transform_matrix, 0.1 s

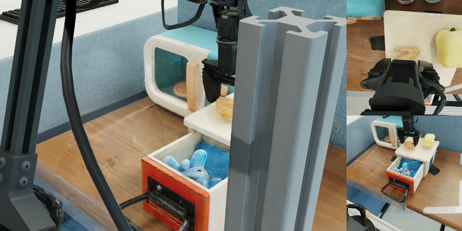R 369 44 119, -1 0 -100, 8 -100 0, 49. Camera -95 -305 403, 62 62 -47, 71 -71 0
matrix: 0.997 0.076 -0.008 0.369 0.076 -0.997 -0.001 0.044 -0.008 0.001 -1.000 0.119; gripper: 0.049

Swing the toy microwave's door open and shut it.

matrix: 0.995 0.084 0.044 0.370 0.085 -0.996 -0.011 0.051 0.043 0.015 -0.999 0.151; gripper: 0.050
